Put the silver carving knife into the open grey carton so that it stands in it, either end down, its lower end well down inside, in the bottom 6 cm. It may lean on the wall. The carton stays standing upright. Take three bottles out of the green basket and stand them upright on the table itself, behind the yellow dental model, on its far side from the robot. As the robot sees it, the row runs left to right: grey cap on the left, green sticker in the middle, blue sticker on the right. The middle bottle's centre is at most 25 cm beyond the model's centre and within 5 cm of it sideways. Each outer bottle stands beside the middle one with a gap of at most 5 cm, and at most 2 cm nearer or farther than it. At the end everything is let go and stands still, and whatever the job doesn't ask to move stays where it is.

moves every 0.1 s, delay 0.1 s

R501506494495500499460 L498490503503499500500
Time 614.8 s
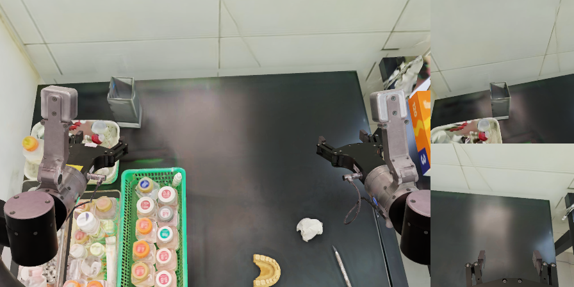C564 R558677340484559580598502518071e585668217 L448678340511559580599501486070e426669216

R502512488491499498460 L495480507506499500500
R503518479484499496466 L489460514512497499500
R505526470478498494485 L486446518517496499500
R510538458469497489494e576457538 L485437520519496499500e492498509
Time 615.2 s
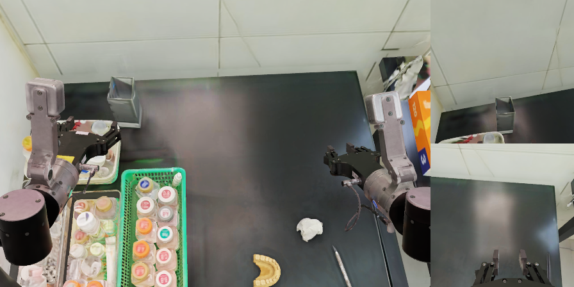C564 R557681335484568571598504518028e590667219 L445666344509548587599501489070e425669217

R514548447461496486500e570451546 L484436520519496499500e491497514
R518554438456496484500e565444554 L482434521520496499500
R523559431451496483500e569422567 L483434521520496499500
R529563426448496481500e561412576 L484438520519496499500
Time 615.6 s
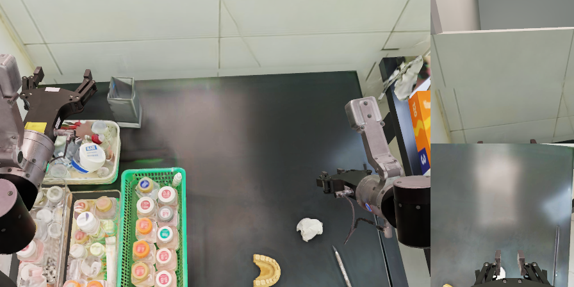C564 R554691325484586549597506522024e606656230 L439640353505522597600501495070e424668223

R540565425447497478500e544413578 L486442519517496499500
R549560435451500478500e521426572 L490459513512497499500
R548551450458501479500e502442566 L493472509508498499500
R537534471471501484500e492435565 L495488505504499500500
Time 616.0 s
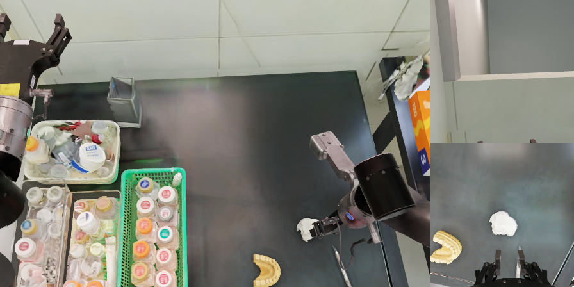C564 R556711302495600497596505528024e617635252 L435619359501501600600500499070e424668231

R525521488482501489500e485432560 L497496502
R520509499491501492500e488451539
R519502506497501493500e494473518
R510498508500501496500e499494503
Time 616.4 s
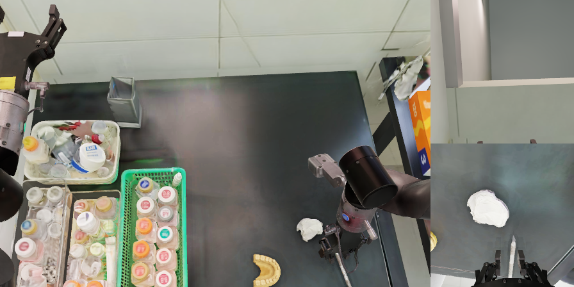C564 R562719296505597475596502527024e614617270 L434617360500498600600500500070e424668232

R500499502e501504498
hold
hold
hold
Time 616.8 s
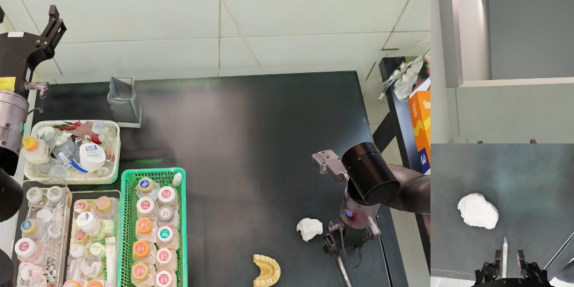C564 R564719297506597476596501527024e614615271 L433617360500498600600500500070e424668232

R500502498500500500500
R500504495
R499504495
R499504494
R499505494
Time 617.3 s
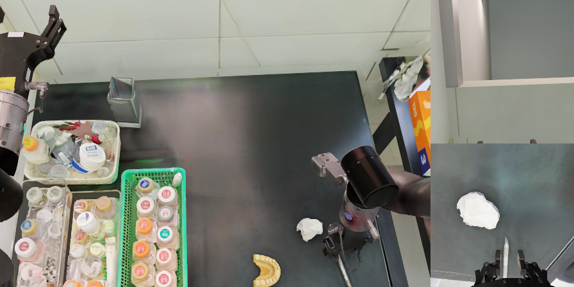C564 R564720296506597476596501527024e614616271 L433617360500498600600500500070e424668232

R500505494e499497501
R500505495e499497502
R500504499
R499505499
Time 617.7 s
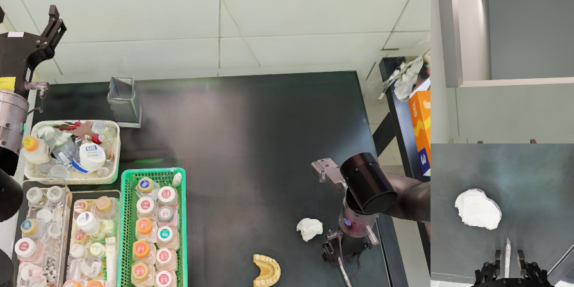C564 R563722294506597476596501527024e614616271 L433617360500498600600500500070e424668232

R500506499
R501506499
R501506500
R500506500
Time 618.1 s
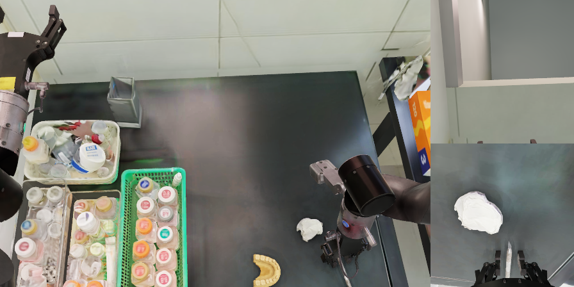C564 R563724294506597476596501527024e613617271 L433617360500498600600500500070e424668232

R500500500
hold
R500499500
R500498499
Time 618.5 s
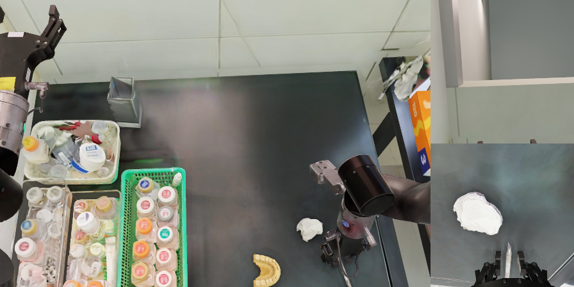C564 R563725294506597476596501527024e613617271 L433617360500498600600500500070e424668232

hold
hold
hold
R500502505499500499490
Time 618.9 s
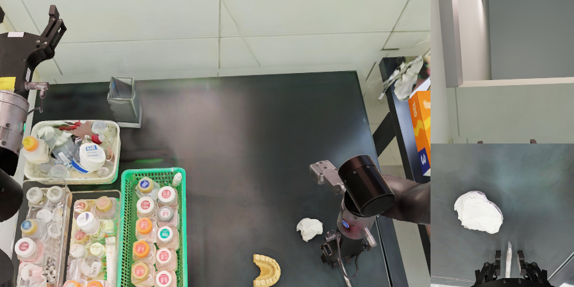C564 R563724293506597476596501527024e613617272 L433617360500498600600500500070e424668232

R498505509499500499490
R498504508500500499494
R499502502
hold
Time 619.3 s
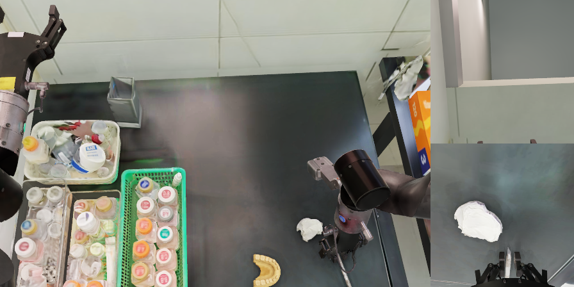C564 R563725296507597475596500527014e611617273 L433617360500498600600500500070e424668232

hold
hold
R500501500500501500486
R500501500500501500486
R501501500500500500494
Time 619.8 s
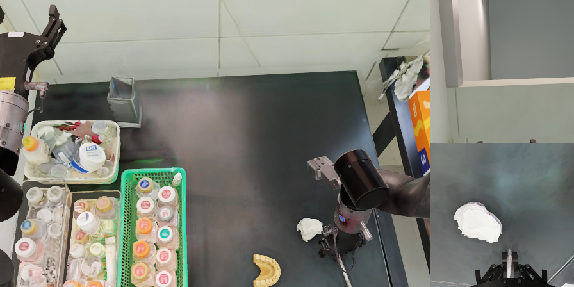C564 R563725296507597475596500526006e611617273 L433617360500498600600500500070e424668232

R500501500500500500495
R500501500500500500495
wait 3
R500490500503499501495
R500479501506498502495
R486469511511496505495
R473465520514494506495
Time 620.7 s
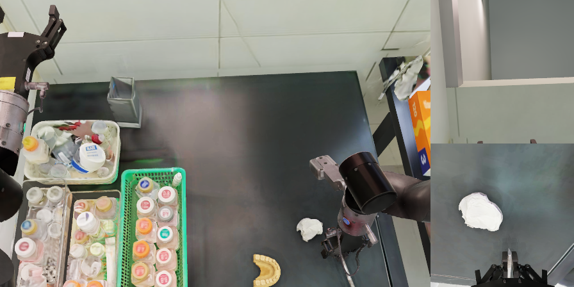C564 R562720296506598481596500528006e614615271 L433617360500498600600500500070e424668232

R457468528514493508495
R448474534514493509495
R442474536515493509495
R443473535515493509495e484509513
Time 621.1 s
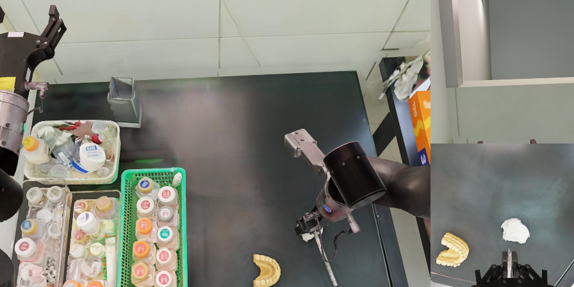C564 R545709308496600502593503537006e613613273 L433617360500498600600500500070e424668232

R443470534514493510495e484510512
R444470531513493510495
R446468533514493509495
R446467534514494509495
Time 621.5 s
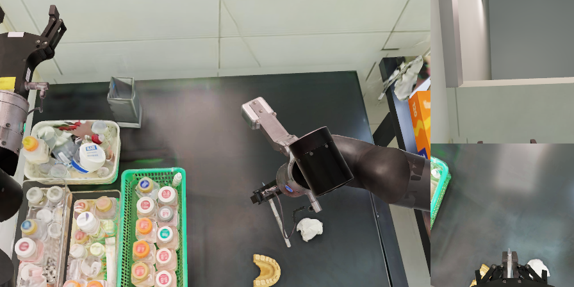C564 R525699321484597519588506546006e607615278 L433617360500498600600500500070e424668232

R446466535514494509495
R446466534514493509495e475508513
R447466534514493509495e474509511
R446469531513494509495
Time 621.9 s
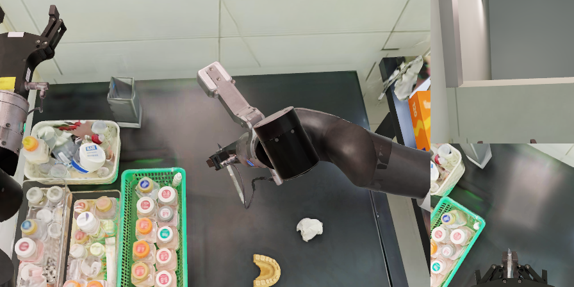C564 R501684337468587538582505557006e596616284 L433617360500498600600500500070e424668232

R447468532514494509495
R447467533514493509495
R451468532513494508495
R454470529512495507495e470503508
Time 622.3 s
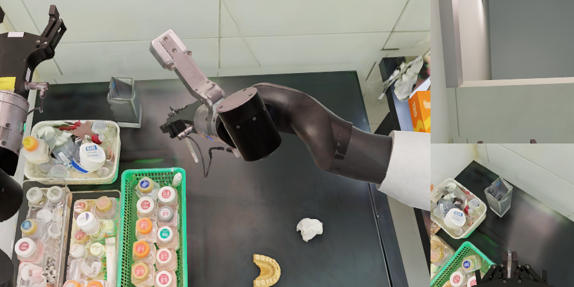C564 R480672351453573551575503566006e585617289 L433617360500498600600500500070e424668232

R467478521509496505495e477504505
R478487512505498504495
R490494507
R496497502
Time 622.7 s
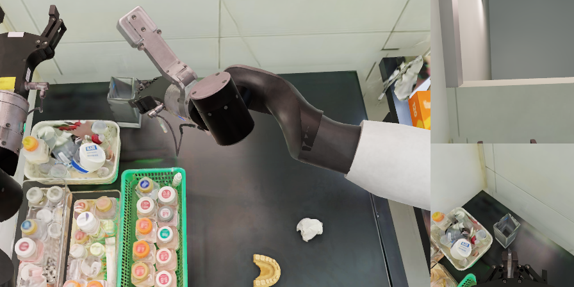C564 R468664359446563556572500569006e577617291 L433617360500498600600500500070e424668232

R500498501
R500498501
R500498501
R500498501
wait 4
R494498508502500502495
R487495515504500505495
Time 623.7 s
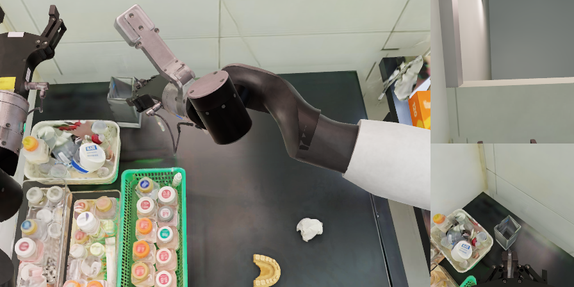C564 R467663360446562557572500569006e575618291 L433617360500498600600500500070e424668232

R476493526508500509495
R468493535512500512495
R468496534511500511495
R472499531510500510495
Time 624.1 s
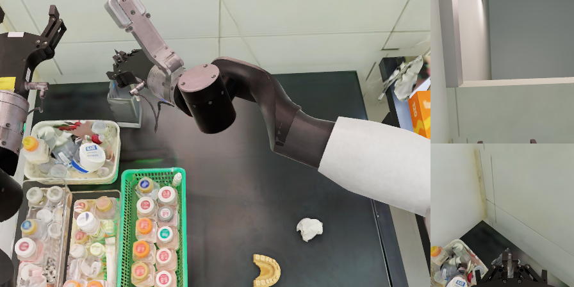C564 R458658370439547564572500569006e569619292 L433617360500498600600500500070e424668232

R483511518507500507495
R494526506504501504495
R502539498502500503495e494527490
R504545493501500502495e496529488
